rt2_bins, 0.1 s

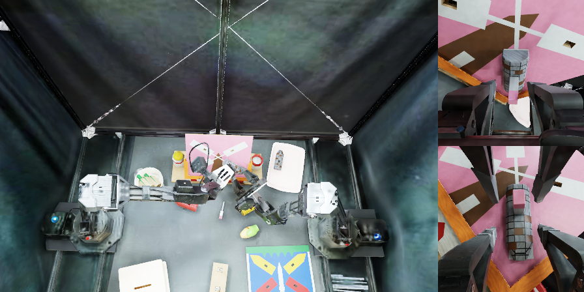R 209 -78 123, 77 63 13, 35 -57 74, 49. L 199 -44 152, 66 -40 -64, 36 -58 73, 37. Camera -217 18 1244, 43 -2 -90, 2 -100 3

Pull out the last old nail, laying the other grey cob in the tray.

0 128 128 128 128 128 128 71 128 128 128 128 128 128 113
